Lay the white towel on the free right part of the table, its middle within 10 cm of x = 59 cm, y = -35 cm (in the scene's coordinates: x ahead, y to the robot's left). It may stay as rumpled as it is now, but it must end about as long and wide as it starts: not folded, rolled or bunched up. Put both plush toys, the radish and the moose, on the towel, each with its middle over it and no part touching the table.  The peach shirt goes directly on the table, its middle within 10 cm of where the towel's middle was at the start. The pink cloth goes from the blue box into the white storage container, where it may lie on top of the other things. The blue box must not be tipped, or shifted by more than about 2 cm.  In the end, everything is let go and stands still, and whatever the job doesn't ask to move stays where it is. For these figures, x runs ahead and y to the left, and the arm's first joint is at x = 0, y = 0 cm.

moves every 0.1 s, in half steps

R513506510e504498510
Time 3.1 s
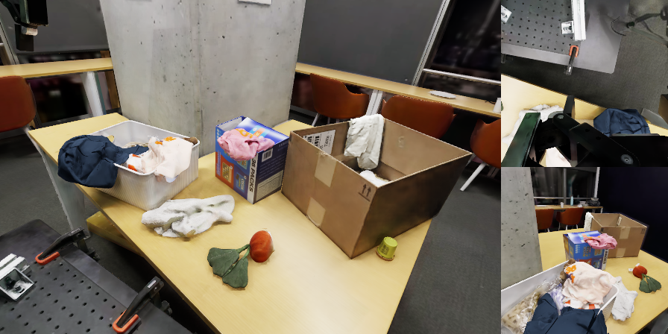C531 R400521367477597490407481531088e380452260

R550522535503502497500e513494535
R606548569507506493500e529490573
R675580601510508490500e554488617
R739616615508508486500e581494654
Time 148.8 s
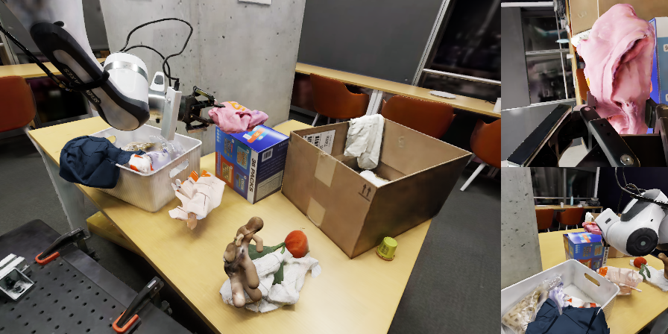C531 R482570447589524538476597495049e404480333

R429484501498520548490
R435498509499522552490
R441504518501522554490
R444504526502522555490
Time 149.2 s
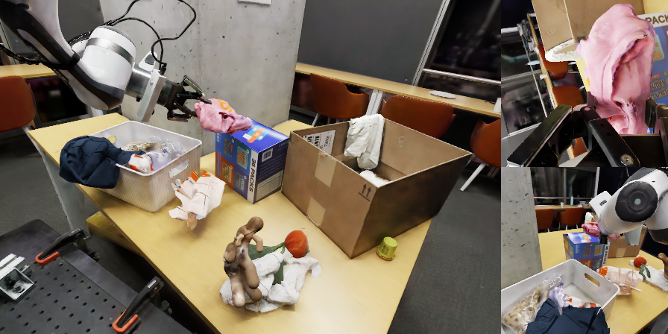C531 R471568447585546527453588500049e402475330

R441504535504522554490
R438504540505522555490
R437506542505522555490
R438508540505522555490
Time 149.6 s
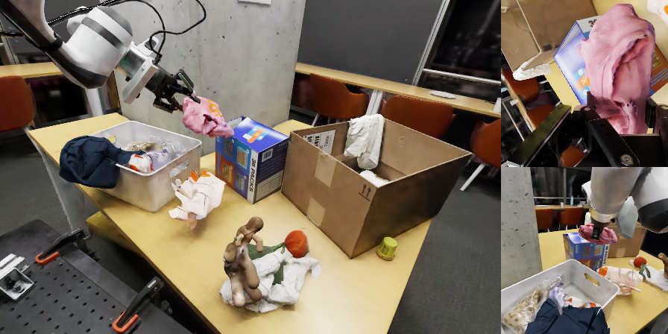C531 R460568449572566519432572509049e403475329

R443512539504522554490
R445516539504524554490
R450522540504524554490
R452526540504524554490
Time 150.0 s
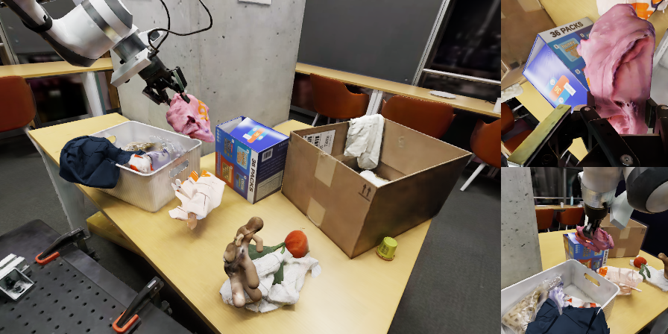C531 R451568451555582513417553520049e405476330

R455528540505524555490
R458530540504524557490
R460532539504524557490
R461534537504524557490
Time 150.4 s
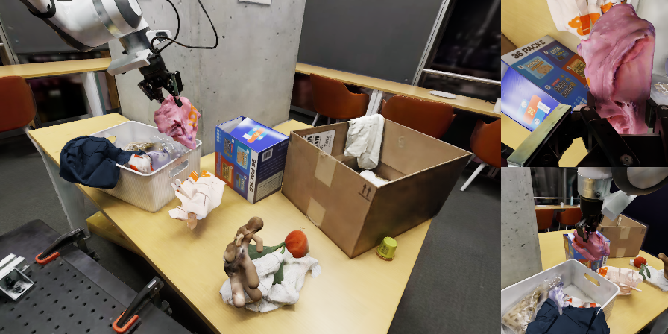C531 R443571453534594509410530531049e409479331

R462540539506524556490
R464546537506524556490
R469566534505520547490
R474582533503514534490
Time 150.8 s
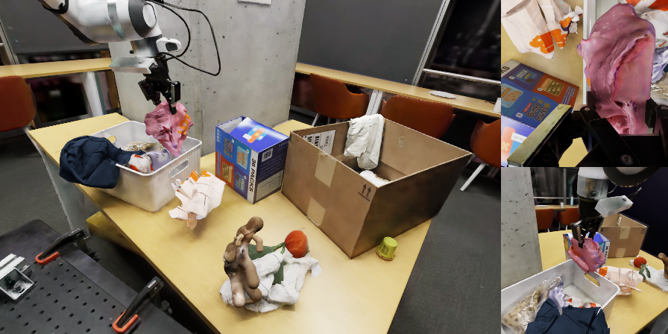C531 R438577455513599508410509542049e413484333

R479586533505508524490
R485594533506506517490
R492598534507504513490
R499602530506504508490
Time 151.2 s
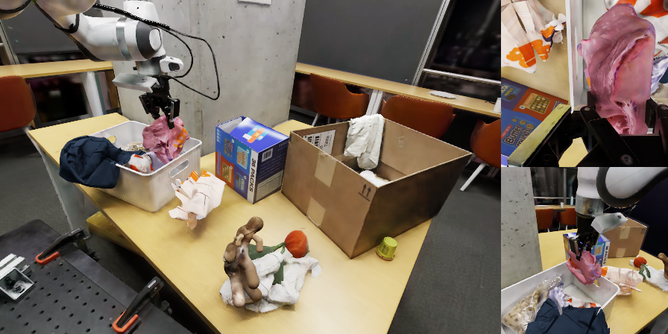C531 R435590456507599507409503542049e416489336

R505584527504506507490
R509584525506506506490
R513578527506506503490
R515576525507506501490
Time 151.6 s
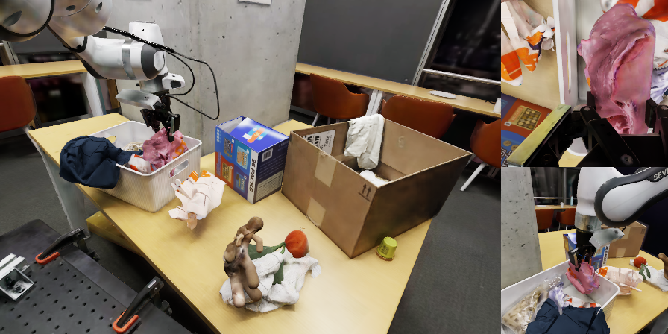C531 R434602456504600507409501542049e417494339

R515570525506506500490
R515558525504506499490
R515550525506504497490
R515542528506504497490
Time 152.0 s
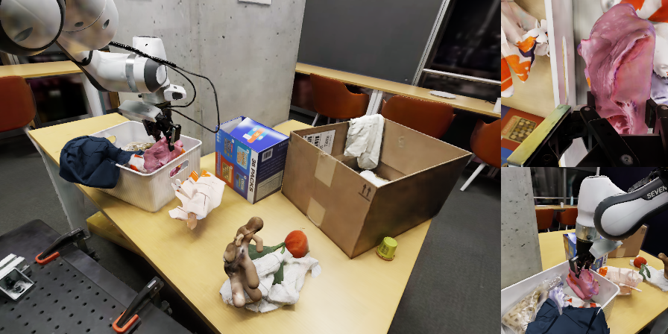C531 R433609455503600507410499543049e418498341

R516536529506504497490
R517534528504504496490
R517532528506504494490
R517532528506504494490
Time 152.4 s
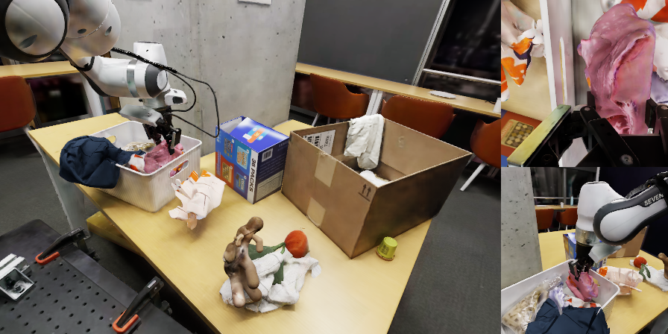C531 R433612455502600507410499543049e418500341

R517534528506504494490
R517530525504506496490
R517524525504506496490
R519518527506506497490
